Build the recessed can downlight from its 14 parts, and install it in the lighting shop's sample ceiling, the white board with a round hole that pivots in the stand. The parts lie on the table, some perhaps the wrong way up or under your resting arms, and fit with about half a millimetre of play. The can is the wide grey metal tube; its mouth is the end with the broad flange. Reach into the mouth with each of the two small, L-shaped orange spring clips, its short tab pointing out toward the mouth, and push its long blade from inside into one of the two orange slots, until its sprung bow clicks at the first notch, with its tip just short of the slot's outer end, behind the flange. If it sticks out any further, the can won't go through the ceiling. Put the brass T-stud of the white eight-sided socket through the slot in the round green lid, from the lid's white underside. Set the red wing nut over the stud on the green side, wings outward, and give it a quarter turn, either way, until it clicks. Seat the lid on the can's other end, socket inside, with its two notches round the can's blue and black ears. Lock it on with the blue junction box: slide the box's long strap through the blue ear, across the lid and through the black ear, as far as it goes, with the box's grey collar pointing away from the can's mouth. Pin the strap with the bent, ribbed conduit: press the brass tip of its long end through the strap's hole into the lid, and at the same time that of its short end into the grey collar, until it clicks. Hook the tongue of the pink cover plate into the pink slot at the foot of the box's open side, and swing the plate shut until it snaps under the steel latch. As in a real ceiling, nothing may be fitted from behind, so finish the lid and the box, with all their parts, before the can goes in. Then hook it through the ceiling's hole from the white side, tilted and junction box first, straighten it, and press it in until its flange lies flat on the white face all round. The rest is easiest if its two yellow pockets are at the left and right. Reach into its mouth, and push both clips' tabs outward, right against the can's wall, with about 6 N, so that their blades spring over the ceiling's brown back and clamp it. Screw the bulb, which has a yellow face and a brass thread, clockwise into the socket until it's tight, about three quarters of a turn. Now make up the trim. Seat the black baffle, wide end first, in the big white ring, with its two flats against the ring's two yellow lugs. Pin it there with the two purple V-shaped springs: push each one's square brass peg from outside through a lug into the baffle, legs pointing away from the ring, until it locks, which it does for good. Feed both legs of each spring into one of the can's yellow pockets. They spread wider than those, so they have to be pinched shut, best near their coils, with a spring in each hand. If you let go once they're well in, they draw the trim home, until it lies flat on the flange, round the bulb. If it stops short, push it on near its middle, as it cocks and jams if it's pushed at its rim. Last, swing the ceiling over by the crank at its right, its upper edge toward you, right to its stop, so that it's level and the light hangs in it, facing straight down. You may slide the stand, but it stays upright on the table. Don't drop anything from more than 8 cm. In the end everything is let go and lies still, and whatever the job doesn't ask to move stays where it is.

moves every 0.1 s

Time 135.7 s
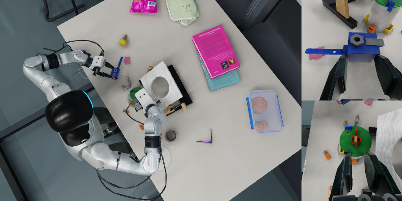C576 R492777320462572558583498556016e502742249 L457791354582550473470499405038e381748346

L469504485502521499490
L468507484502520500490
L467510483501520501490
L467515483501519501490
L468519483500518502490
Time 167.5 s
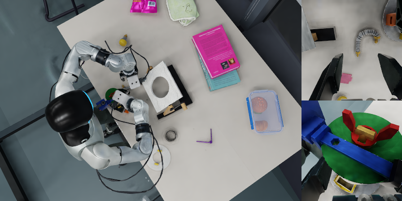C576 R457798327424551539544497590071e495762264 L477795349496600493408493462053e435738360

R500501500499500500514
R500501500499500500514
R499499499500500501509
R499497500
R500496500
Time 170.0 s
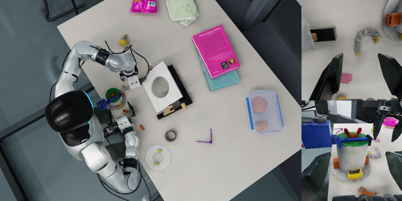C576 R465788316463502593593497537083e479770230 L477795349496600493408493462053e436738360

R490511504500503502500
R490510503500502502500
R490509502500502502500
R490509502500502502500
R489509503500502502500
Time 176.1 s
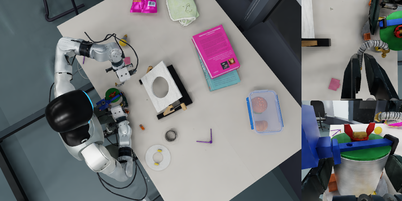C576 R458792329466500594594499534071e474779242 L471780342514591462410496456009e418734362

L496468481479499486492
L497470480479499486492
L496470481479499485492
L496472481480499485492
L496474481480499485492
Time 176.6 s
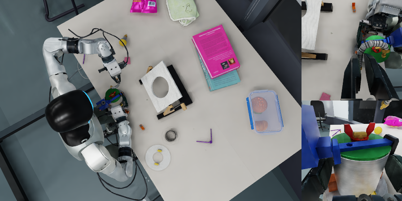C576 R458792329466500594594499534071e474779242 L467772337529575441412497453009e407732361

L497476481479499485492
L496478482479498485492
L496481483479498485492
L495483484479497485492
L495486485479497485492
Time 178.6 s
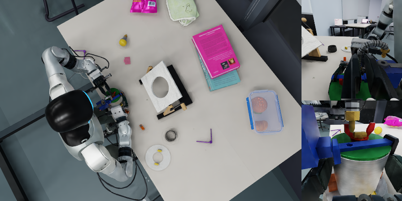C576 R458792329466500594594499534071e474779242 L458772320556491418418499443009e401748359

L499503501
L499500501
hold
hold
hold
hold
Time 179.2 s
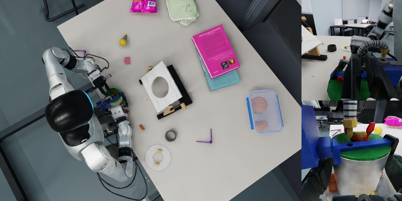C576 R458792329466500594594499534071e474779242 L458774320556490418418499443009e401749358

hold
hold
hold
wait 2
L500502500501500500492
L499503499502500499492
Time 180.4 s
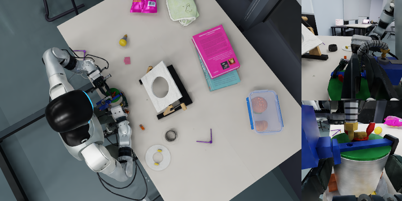C576 R458792329466500594594499534071e474779242 L458774321558490419419500442009e401750358

L499508499
L499509499
L499510499
L499512499
L499510500
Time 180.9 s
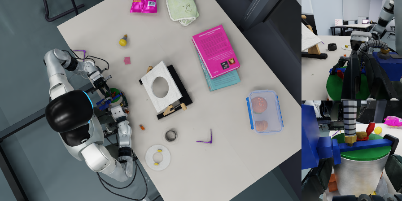C576 R458792329466500594594499534071e474779242 L458777320557489418418500443009e402753358

L499508500
L499504500
L499504500
L499504500
L499504500
L499504500
L500504500
L500503499
L499503499
L499503499
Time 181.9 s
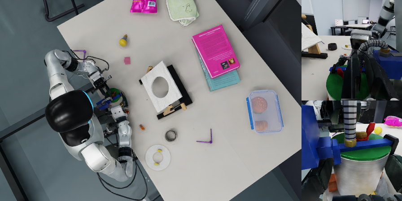C576 R458792329466500594594499534071e474779242 L458778320557489419418501443009e402754358

L499503499
L499503499
L499503500
L499503500
L500503500
L500502500
L500502500
L500502500
L500502500
L500502500500500500492
L500502500500500500514
L500502500500500500512
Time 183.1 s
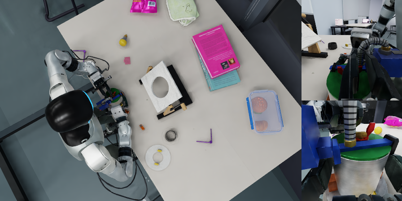C576 R458792329466500594594499534071e474779242 L458779320557490418418501443016e402754358

L500500500499500500508
L500496499
L501496499
L501497500
L493499511
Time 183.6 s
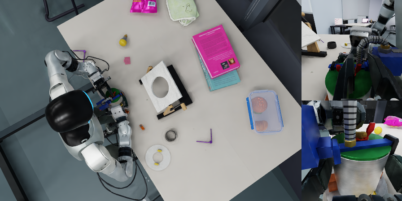C576 R458792329466500594594499534071e474779242 L457779320556490418418501443020e402754358

L486501523
L487502530503497504500
L493500531505494508500
L501497526507492513511
L507496523506491516511
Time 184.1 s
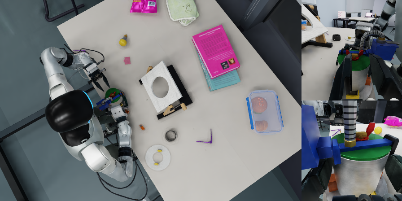C576 R458792329466500594594499534071e474779242 L454779332562501421421496438028e399747358

L511497520507491518513
L510500519507491519508
L510501519508491520511
L509502519508490520508
L510502519508490520511
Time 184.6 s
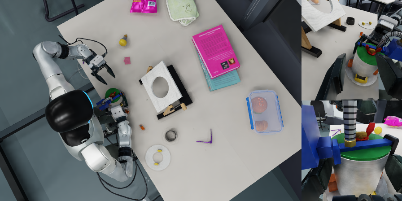C576 R458792329466500594594499534071e474779242 L458778341569529433435483426046e398733357

L510503520508490519508
L510504521508491519511
L509505522509490519507
L509505523509490520510
L509505523509490520508
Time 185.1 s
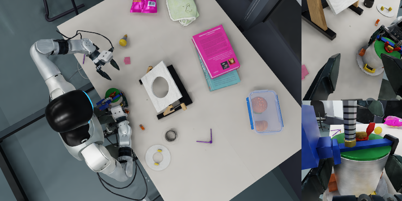C576 R458792329466500594594499534071e474779242 L462780348566553446451476416061e398727356

L509505524510490520511
L509506525510489519508
L509506526511489519511
L508506528511489519508
L508506530511488520507
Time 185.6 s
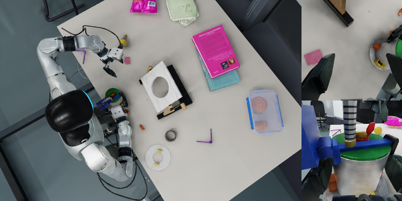C576 R458792329466500594594499534071e474779242 L466783356552576461469475408079e402731359

L507507530511487520500
L506507531512487519500
L506507531512487519500
L506509531511487519500e539509504
L504510531511486520500
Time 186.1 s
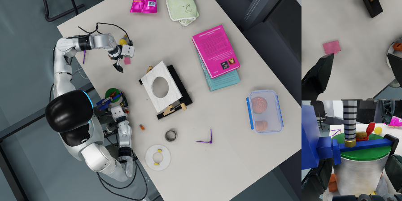C576 R458792329466500594594499534071e474779242 L471788365531593479487482402082e418736363

L504509530511486518500
L504507528510488515500
L502506523508490512500
L501504520507492510500
L502502517506493507500
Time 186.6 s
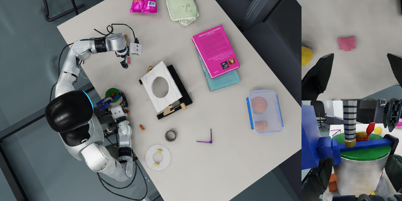C576 R458792329466500594594499534071e474779242 L473793373509599493504492400082e434738361

L503501515506494506500
L504500514506495505500
L504499513506496504500
L504499514505496504500
L504498512505496503500e514493493
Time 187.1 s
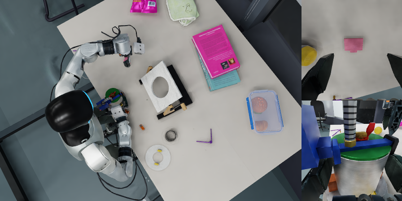C576 R458792329466500594594499534071e474779242 L473796376500600497509498400082e441738358

L503496510504497501500
L501495506502498500500
L502495504
L504494504
L505493503
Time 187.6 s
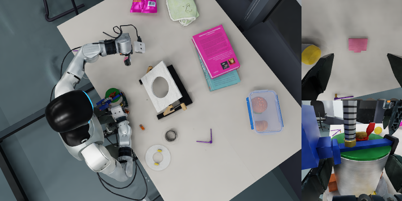C576 R458792329466500594594499534071e474779242 L473796377499600499511500401082e443737357

L503495503
L501497502
hold
hold
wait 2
L500509501501500500486
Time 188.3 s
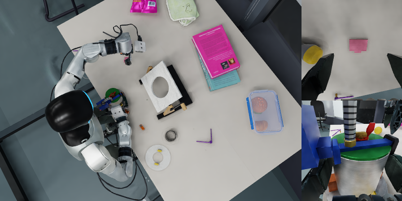C576 R458792329466500594594499534071e474779242 L474795378499600500511500401082e443736357

L500516501500500500486
L501516500500500499492
L502514499499500499483
L502513498499500499484
L501513498499500499492
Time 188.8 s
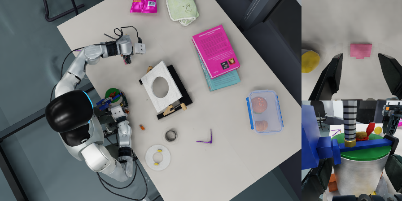C576 R458792329466500594594499534071e474779242 L474801379499600501511501401053e444740356

L501511498
L502510497
L501508497
L501508497
L500509497
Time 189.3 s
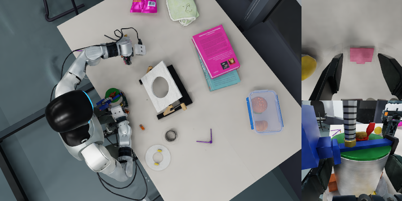C576 R458792329466500594594499534071e474779242 L474805378499600501511501401053e444742356

L500508498
L501505497
L501503497
L500503497
L500503497
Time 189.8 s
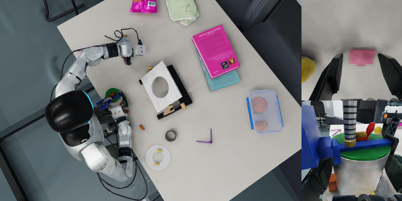C576 R458792329466500594594499534071e474779242 L474806379499600501511501401053e444743356

L500503497499500500473
L501501498499500500473
L500501498499500500486
L500501499499500500488
L500501499500500500488
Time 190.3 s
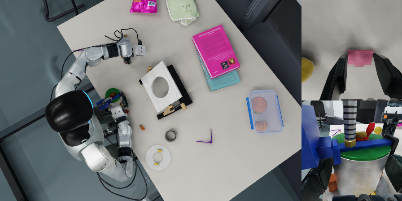C576 R458792329466500594594499534071e474779242 L474806378500600501512501401038e444743356

L500501499500500500488
hold
hold
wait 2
R503491501500502500490 L500488499
R506482503500505500490 L500476499
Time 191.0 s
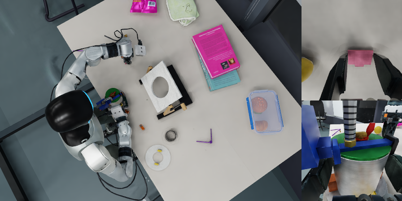C576 R458792329467502594594499533071e474779241 L474804378500600500512500401038e444743356

R516473507501512501490 L499478501
R524467511503517502490 L498489503
R528472511504520502490 L499496503
R530481509503521502490 L500496503
R530492507503522501490 L501496503
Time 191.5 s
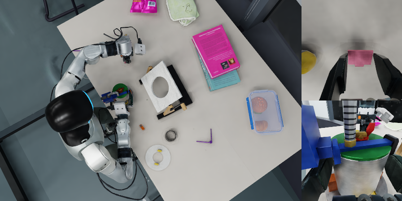C576 R469785333493502600600500507071e474779240 L474801377499600499511499401038e443740357

R530498505503521500490 L501496503
R520499503503514499490 L501497503
R517503501502510499490 L500498502
R513504500503508500490 L500498502
R513505500503509500490e488505503
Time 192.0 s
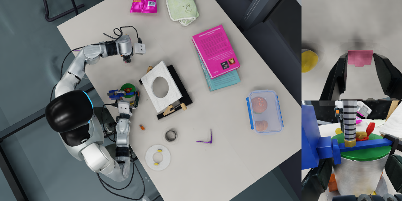C576 R477789333513503599599500487071e471781242 L474800378500600500512500401038e443740357

R511504500503508499490
R509500501503506499490
R506498501503504499490
R502498501503502500490
R501499501504501500490
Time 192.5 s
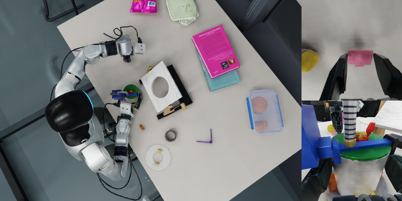C576 R480792333520502598598500480071e468782242 L474800378500600500512500401038e443739357

R500498501504501499490
R499500501 Le502495499
R499502500 Le502494499
R498502500 L500502498
R498501500 L498502500
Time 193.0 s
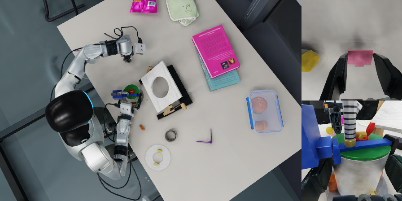C576 R481792333521499598598500479071e467782243 L474800378500600501511501401038e443738356

R498501500
R498501500
R498501500
R498501500
R498501500
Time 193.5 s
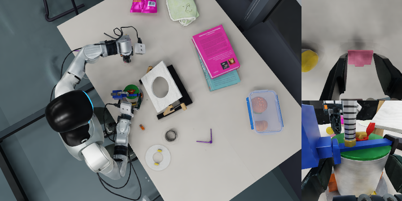C576 R481792333521499598598500479071e467782243 L474800378499600500512500401038e442738357

R498501500
hold
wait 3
L497497493500500492490
L494494485501501484490
L496491474500503479490
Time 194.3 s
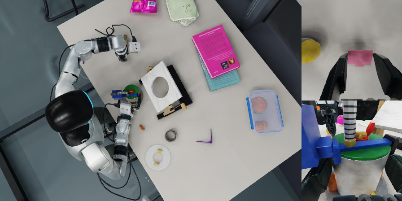C576 R481792333521498598598500479071e467782243 L469801378508600504515502401038e432738361

L505487465500506476490
L507484468500505474490
L507483469500504473490
L507483469501504473490
L506483469501504473490
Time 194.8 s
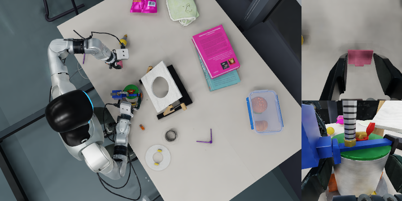C576 R481792333521498598598500479071e467782243 L465798369536593505513501401038e410738362

L506482470501504473490
L506482471501504473490
L505482471501504472490
L502484472501504473490
L500485471501504474490
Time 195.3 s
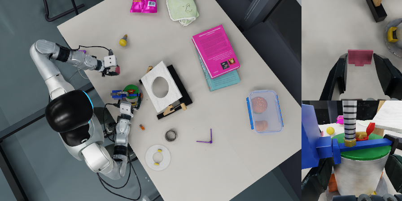C576 R481792333521498598598500479071e467782243 L463793359566574508512500401038e398727356

L498486472501503474490
L495487472501503475490
L493487472500503476490
L492487471500503477490
L490488474501502478490
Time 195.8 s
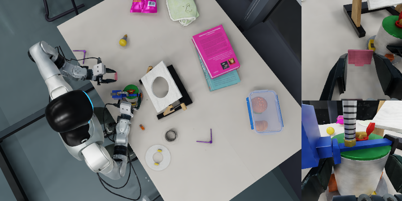C576 R481792333521498598598500479071e467782243 L462787349590542508509499400038e396732356

L489489473501502478490
L488489473501502478490
L487489473501503478490
L486489473501503479490
L486489474501503479490
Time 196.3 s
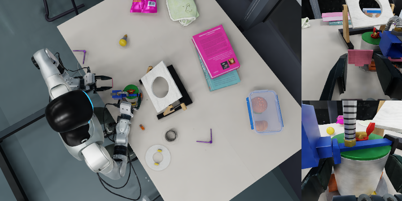C576 R481792333521498598598500479071e467782243 L458783341599512508509500400038e393746355

L486489474501503478490
L486489474501503478490
L486489475501502479490
L486489475502502479490
L486490477501502481490e488525475
